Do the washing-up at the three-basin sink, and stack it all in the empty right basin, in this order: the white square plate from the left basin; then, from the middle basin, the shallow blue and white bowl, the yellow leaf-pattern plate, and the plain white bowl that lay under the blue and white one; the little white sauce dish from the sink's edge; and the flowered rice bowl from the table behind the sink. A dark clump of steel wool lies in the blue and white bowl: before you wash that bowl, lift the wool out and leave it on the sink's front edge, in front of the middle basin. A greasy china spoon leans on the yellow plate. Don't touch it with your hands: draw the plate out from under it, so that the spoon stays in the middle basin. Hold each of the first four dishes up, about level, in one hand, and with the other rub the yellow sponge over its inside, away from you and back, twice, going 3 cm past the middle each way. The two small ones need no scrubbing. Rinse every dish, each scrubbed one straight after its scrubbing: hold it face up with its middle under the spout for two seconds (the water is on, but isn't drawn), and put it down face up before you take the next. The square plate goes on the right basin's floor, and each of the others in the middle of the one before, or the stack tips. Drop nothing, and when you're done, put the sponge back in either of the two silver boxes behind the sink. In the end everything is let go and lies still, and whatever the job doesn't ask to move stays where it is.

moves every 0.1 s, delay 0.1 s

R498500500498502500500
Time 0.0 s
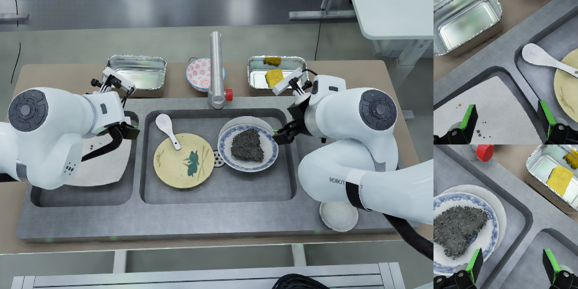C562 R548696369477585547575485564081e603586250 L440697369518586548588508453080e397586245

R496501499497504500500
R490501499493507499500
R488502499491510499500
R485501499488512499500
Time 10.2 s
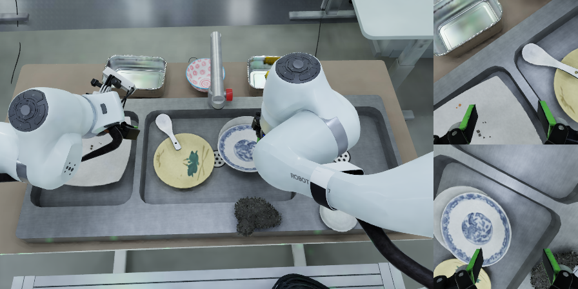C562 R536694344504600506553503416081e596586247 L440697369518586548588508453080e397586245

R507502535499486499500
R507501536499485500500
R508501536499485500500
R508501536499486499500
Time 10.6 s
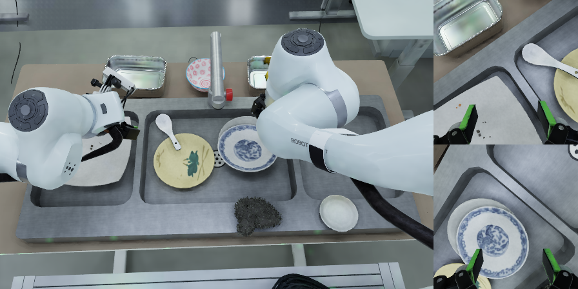C562 R539694358503600507570502429081e595586258 L440697369518586548588508453080e397586245

R507502536499486499500
R508502536499486499500
R508502535499486500500
R508501534499486499500
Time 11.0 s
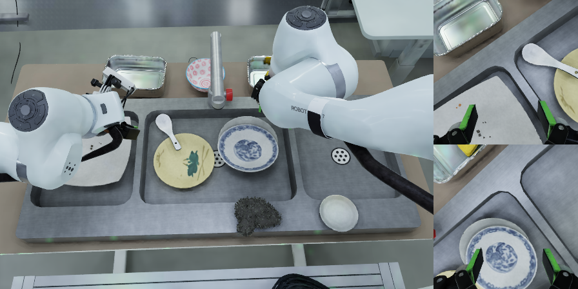C562 R541695373502600507584502445081e594588270 L440697369518586548588508453080e397586245

R508501535499486499500
R509501536500486499500
R508502535499486500500
R509503535499486499500
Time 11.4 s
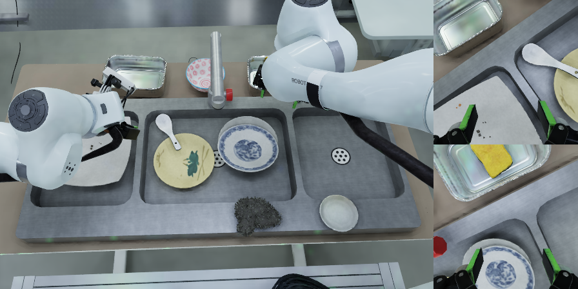C562 R544695387501600507593502464081e593591281 L440697369518586548588508453080e397586245

R508502535499486499500 L495498498499498500484
R508502536499486499500 L491496495498497500484
R507504534499486499496 L480491490495494500471
R507506535499486499500 L474488486493491499480
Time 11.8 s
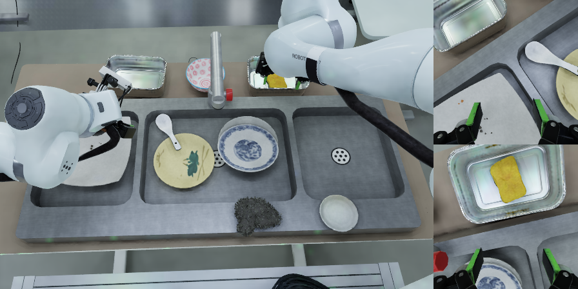C562 R547696401500600506599501484080e592596292 L438696368516587547590507456066e396586242

R505511532499486499500 L470487484492490499471
R504511529499488499500 L474489486493492499480
R502509520499492499500 L482493489495494500484
R502507516499493500500 L485494492497495500481
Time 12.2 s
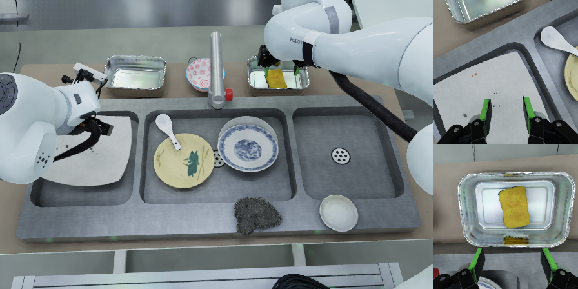C562 R548700414499600506600501503077e592603303 L427691362512591540595502467039e393587232

R503506513500493500500 L487494493497495500489
R503507513500495499500 L487494493497496500492
R501506511500496499500 L490495494497497500500
R500504509499496499500 L493496496498497500500
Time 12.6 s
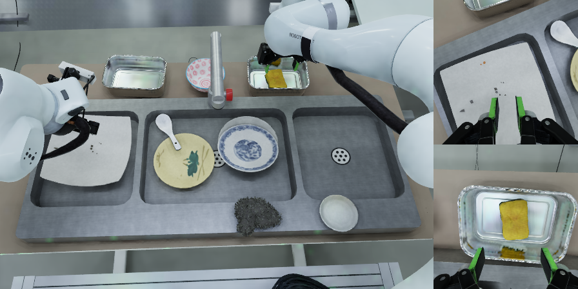C562 R549703419498600506599501511077e592607307 L422689359510592537596500474024e393588228

R501503506 L494498497
R502503505499498499500 L494497497499499500500
R502504506500497499500 L494498496498498500500
R502504506500497499500 L493497496498498500500
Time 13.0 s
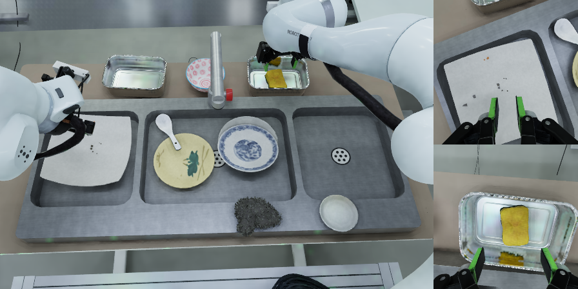C562 R548703421498600505599501515077e591609310 L419688358509593535597499476025e393588226

R501504506 L494497497498498500500
R501502504 L497498498
R501501501 L499499499
hold
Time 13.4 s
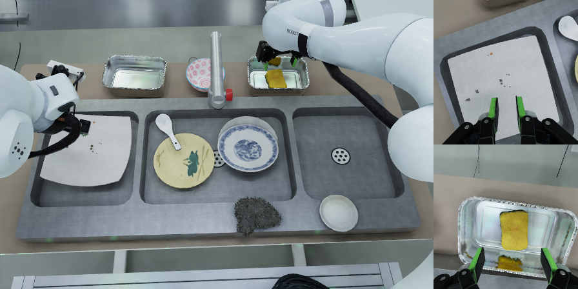C562 R548704423498600505599501517077e591611311 L417687357509594533598498479025e392588225

R501502500
R502502500
R502502500
R502502500
R502502500
R502502500
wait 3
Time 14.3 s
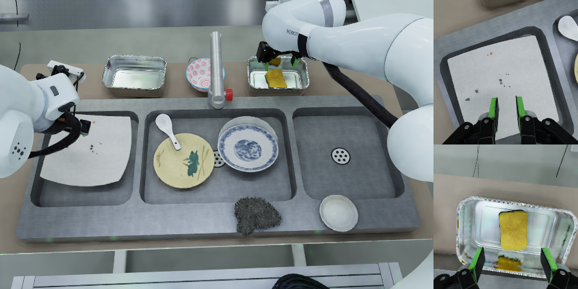C562 R549705423499600505599500517077e591611311 L417687357509594533598498479025e393588225

L497500499e501500499
L491502497498497499500e504500498
L482505494496494499500e509500497
L475508491494492498500e514500497
L471510487492491497500e519500497
L468511482490489496500e523501497
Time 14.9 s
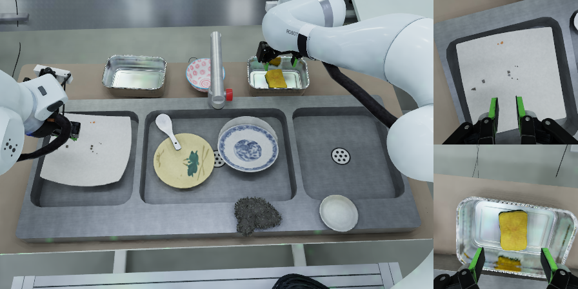C562 R549705423499600505599500517077e591611311 L410690353508596527599495489025e396588224

L468511479489487494500e527501499
L471511478490486492500e529501501
L473511476490486490500e531502505
L478511475490486489500e532502509
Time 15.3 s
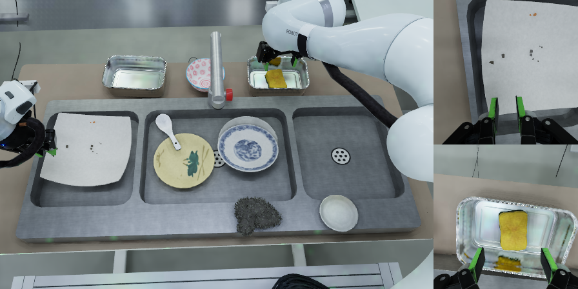C562 R549705423499600505599500517077e591611311 L397695344514598514598485511025e407589224

L483509477491486487500e532502513
L487507480493486486500e531503517
L491505484495486485500e529503521
L494503488497487484500e527504523
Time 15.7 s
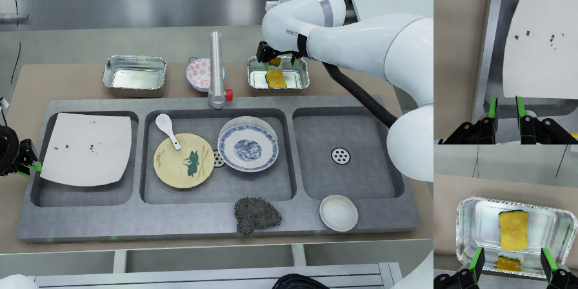C562 R549705423499600505599500517077e591611311 L390699334530595507589469535025e418590230

L496502493499488484500e524504526
L496500497500488485500e520504528
L498498501501489486500e516504526
L498496504503490488500e513504524
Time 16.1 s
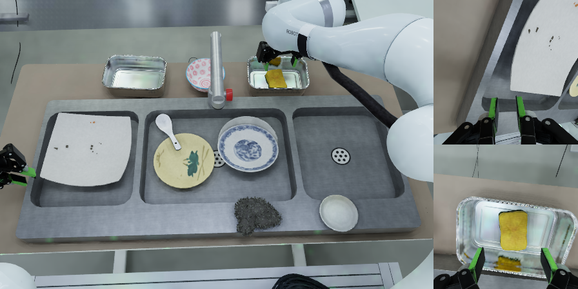C562 R549705423499600505599500517077e591611311 L388700330549586512571452551025e427591240

L496496505504492490500e509503522
L496496505504493492500e507503518
L498497505503495494500e504502515
L498498504502497496500e502501509
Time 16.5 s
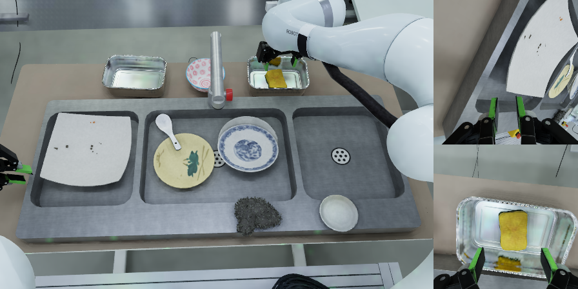C562 R549705423499600505599500517077e591611311 L387699332559578522558441556025e430592248

L500499502e501501504
L500499502
L500499502
L499499502
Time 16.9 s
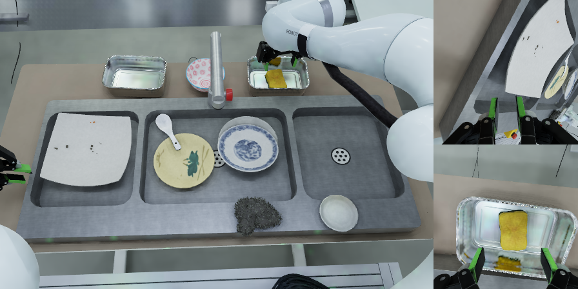C562 R549705423499600505599500517077e591611311 L387698332560576524555439557025e430592250

L499499502
L499499502
L499499502
L499499502
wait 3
R500504500500499500500 L503504502
R501508500 L505507503
R502517500500498501500 L510515505
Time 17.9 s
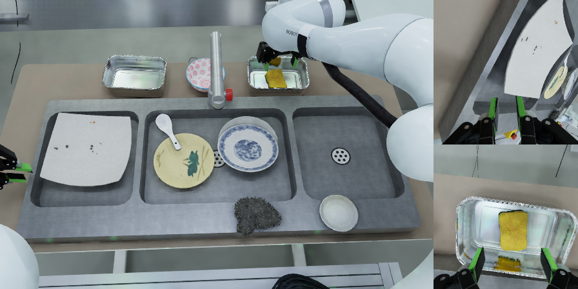C562 R549705423499600505598500518077e591612312 L387699333560576524555439557025e430592250

R502523501 L514519506
R501526501 L517522508
R500525501501499500500 L516521508501500501500
R500521501501499500492 L513518506
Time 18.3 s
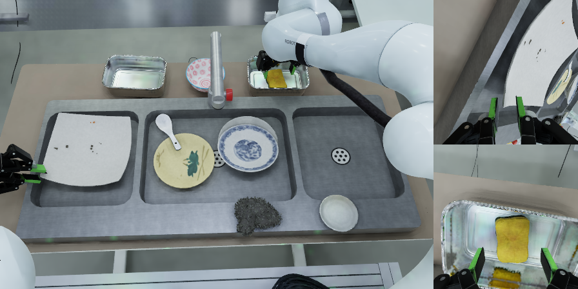C562 R550715423499600505598501519077e591614314 L393706335560576524555439556025e428592251

R500519501500499500492 L510516504
R500515501500500500491 L506510503500500500475
R500511502 L504506502500500500475
R499506501 L502502501500500501477
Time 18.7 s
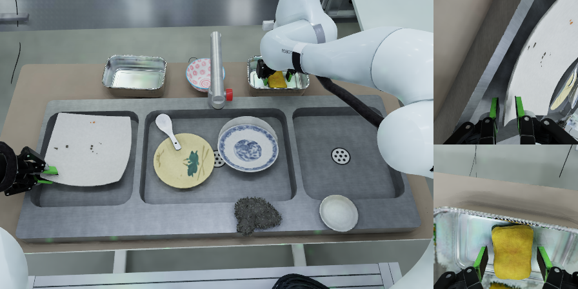C562 R550722424499600504598500520067e591616316 L397712337560576524555438556018e426591252

R500504500 L501501501500500501486
R500502500500500501460 L501502500499500501486
R500501500500500501460 L501502500499500501486
R500500500500500501460 L501502500
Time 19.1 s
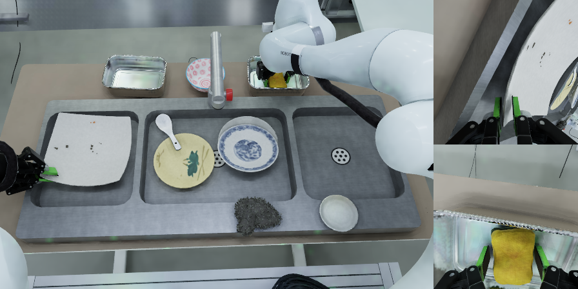C562 R549723424499600505598500520059e591617316 L397711337560576524556438556014e426591252

R500502499500499500460 L501502500
R499503498500499500460 L501502500
R499504498500500500460 L501502500
R499504498500500500460 L501502500
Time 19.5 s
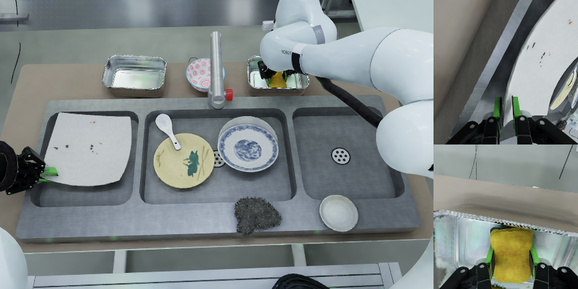C562 R550723424499600505598500520045e591617316 L397711337560576524556438556014e426591252

R499504498500500500460 L501502500
R499504498 L501502500
R499504498 L501502500
R499504498 L501502500
R499504498 L501502500
R499504498 L501497500500500499490
R499504498 L501493500502500498490
R499504498 L501481500504500496490
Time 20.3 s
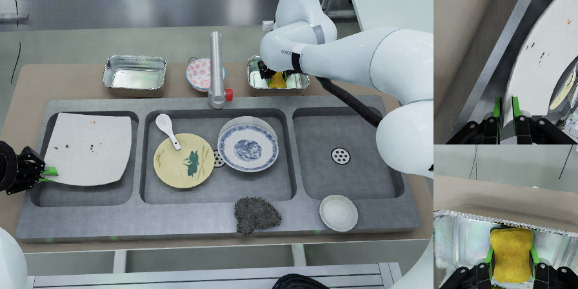C562 R550723424499600505598500520045e591617316 L397710338561575525555437555013e427591252

R499504498 L500475498505499495488
R499498498 L500470497506500494491
R499493498 L501469498507500493493
R500480498 L511470502506501493493
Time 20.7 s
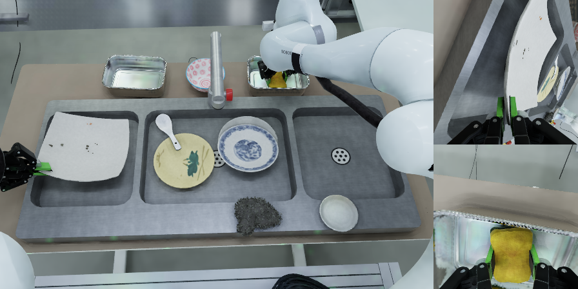C562 R549722424499600505598500520045e591616316 L397701337566568531550429550007e429592249

R500467499 L518474504505500495493
R501461497500502500490 L529483505503501497493
R501463496499503500490 L533487506502500498493
R502467492499507500490 L535490506501501498493
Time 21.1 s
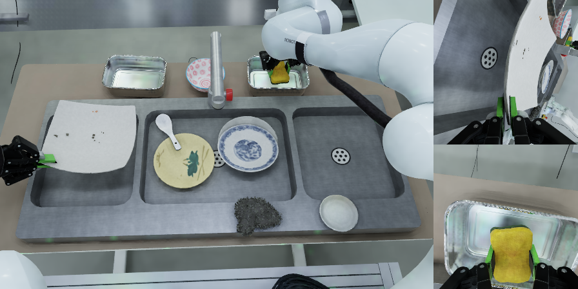C562 R550710423499600505598500518045e591612312 L405693339571563533546424546007e434594244

R503467489499510499490 L535489507
R505468484498512498490 L534489507502500498493e518513481
R505470481498513498490 L534488507
R504473479498514499490 L535489505501500498493
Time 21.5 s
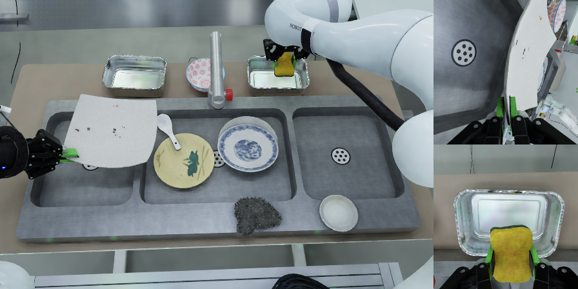C562 R551697419502600503600498503045e591607307 L419690342572561533546423544007e441598236

R504477476499514499490 L535490504501501498493
R503480471499513498490 L535492501502501497493
R502482469499513498490 L534494499502500498493
R502482468498513498490 L535495496502500498493
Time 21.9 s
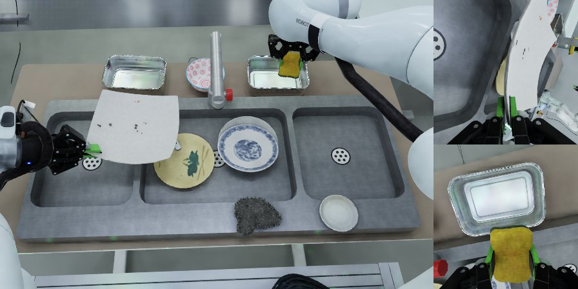C562 R553688409504600500598496483045e592600299 L433687343574559532545421543007e445603228

R503482469498514499490 L536495495
R503483470499514499490 L535494495502500497493
R502483469499513498490 L534494496
R502483468499513498490 L535494496502501498493
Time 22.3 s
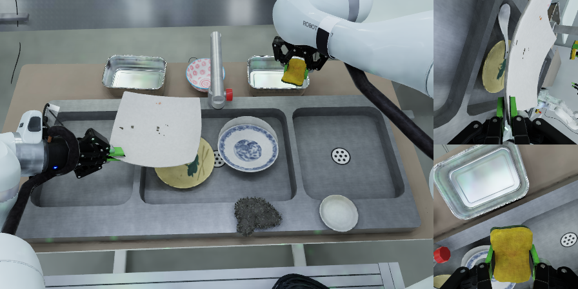C562 R554681396507600497593493464045e593595289 L447687340575558532544420541007e447608218

R502482469498514499490 L535495496502501498493
R502484469499514499490 L536494496501500497493
R500485469499513498490 L534495496501500498493
R495490467499513498490 L535494495502500498493
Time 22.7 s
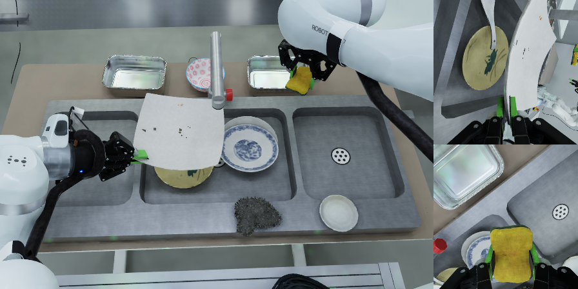C562 R555674384508599493583489446045e594590279 L462686338577556531543419539007e447612209

R492494467498514499490 L536493496502500498493
R490498468498513499490 L535495495502500498493
R488500468499513498490 L535495494502501498493e490503486
R487499467499513498490 L533496492502500497493e488502486
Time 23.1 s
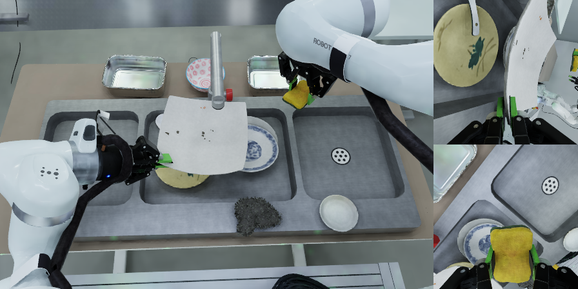C562 R552672371509599489571486431045e595588271 L476686336578554531542418537007e445616202

R487499466499514499490 L533498490501500497493
R488499467499514499490 L533500487
R487500467499513498490 L532499487502500498493
R486500467498513498490 L532498488502500498493
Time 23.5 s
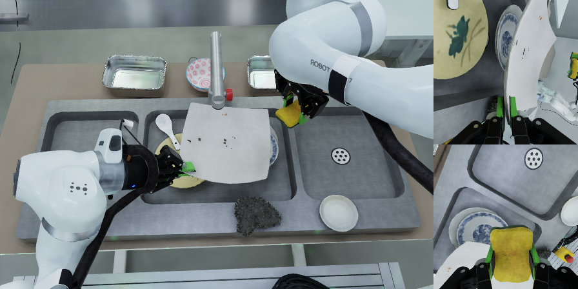C562 R547672357509598485555483418045e596586263 L489687331579552531541416536007e441617197

R487500467498514499490 L532499486502501497493
R489503468499514499490 L532499487502501497493
R488506468499513498490 L532498488502500497493e492500494
R486508470499513498490 L530498488e492499495
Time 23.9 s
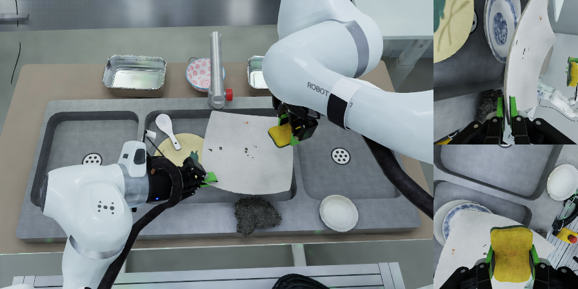C562 R542673344508598481537479410045e597586256 L502689325581550530540415534007e439620193

R488509476499511499490 L525498490
R493507483500508500490 L517497495501500498493
R494506485500507500490 L511497498
R494504487500506500490 L507495500
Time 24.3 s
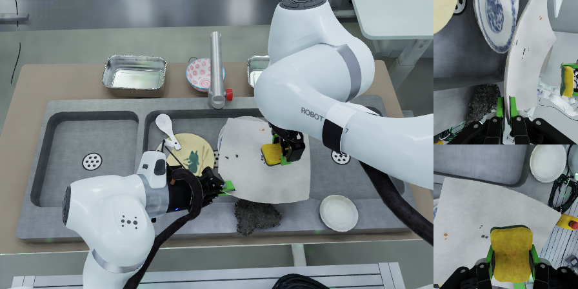C562 R538676334507597478523477406045e598586251 L511690321582549530539414534007e437620191

R495504488500505500490 L505495500
R496504491501504500490 L505495500
R497503493500504500490 L505495499
R497502495 L504495500
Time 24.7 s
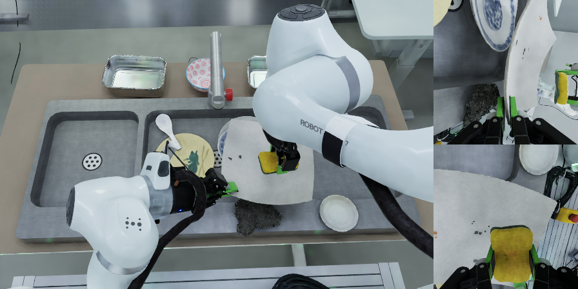C562 R536677330506597477516476404045e598586249 L512690321582549530539414533007e437620191

R497502495500502500490 L503495501e496495502
R497502494500503500490 L502495501e496495502
R497502492500503500490 L502494501
R498501495 L501493500
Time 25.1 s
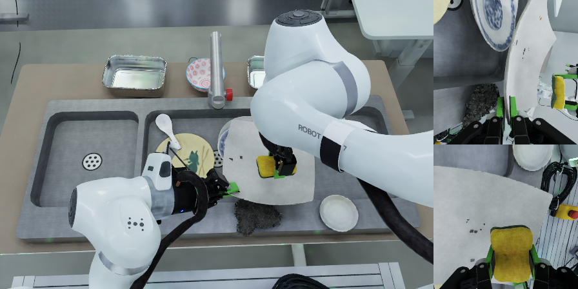C562 R535678328506597476513475404045e598586248 L513691321582549530539414534007e437619192

R499501497 L501494500
L501494500
L501494501
L501494501
L501494501
L501494501
L501494501
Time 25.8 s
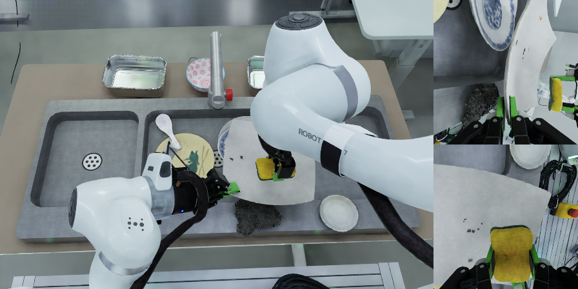C562 R535679327505597476512476404045e598586247 L513690321582549530539414533007e437619192

L501496500
hold
hold
hold
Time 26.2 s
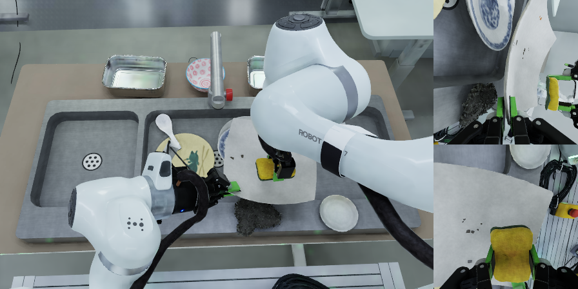C562 R535679327505597476512476404045e598586247 L514689321582548530538414533007e436619192

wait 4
R501514503
R502529505498499500490
R501529505
R500522504
R500517500
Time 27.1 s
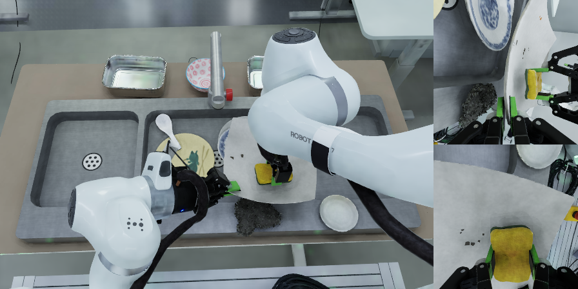C562 R535688328505596474512474404045e597586251 L513689321582548531538414533007e436619192

R501517498
R501515500
R500505508508499500490
R501505513516499499490
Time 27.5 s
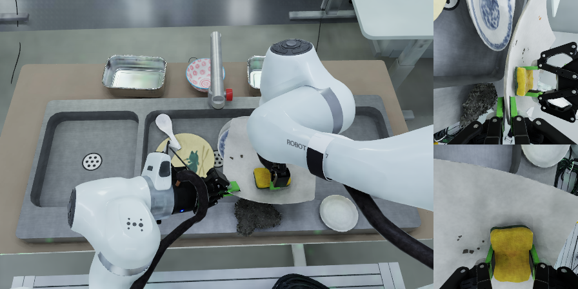C562 R535693328505597476513476404045e596586251 L513689321582548531538414533007e436619192

R502505517521499499490
R502505519521499499490
R502504527520500500490 Le498495503
R502505528520500500490 Le497494504
